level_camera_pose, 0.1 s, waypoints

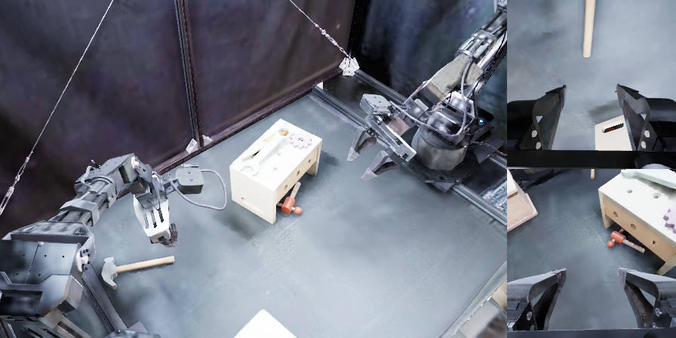R 231 747 688, -66 68 -32, -26 19 94, 63. L -180 801 556, 25 97 8, -33 0 95, 61. Camera 906, 0 74 67, 100 0 0
R558687422434568468474519594063 L455700389525597508467500595061

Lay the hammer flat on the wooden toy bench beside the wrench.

R558687422434567467473519594063 L443706385524597508465501594063
